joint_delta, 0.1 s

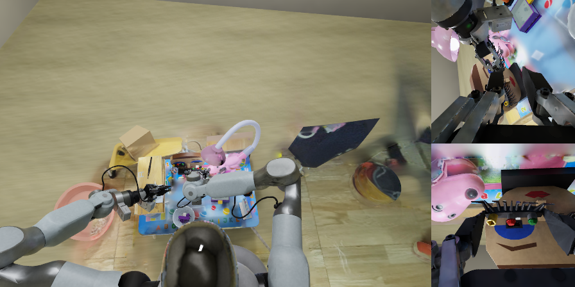R joints 22 76 -79 97 -50 -9 -73, 527 46 99, 60 0 -80, 0 100 0, 69. L joints -79 -27 151 -112 7 -28 -15, 405 177 195, 35 -77 -54, -47 36 -81, 22. Camera 42 -32 1288, 47 -2 -88, -7 -100 -1

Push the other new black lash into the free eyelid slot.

R501502501489503508507496 L500500500500500500500501
